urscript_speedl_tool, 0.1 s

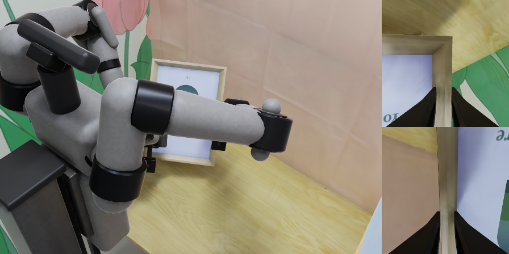R 87 883 976, -5 68 73, -99 -11 4, 15. L -138 954 934, -21 78 59, -98 -20 -8, 16. Camera 1097, 0 69 72, 100 0 0

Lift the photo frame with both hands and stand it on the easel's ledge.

speedl(in_tool([-0.129, 0.035, 0.068, -0.18, -0.27, -0.26]), a=5) # right
rq_move(255) # right
speedl(in_tool([-0.086, 0.005, 0.046, -0.09, -0.20, -0.32]), a=5) # left
rq_move(255) # left
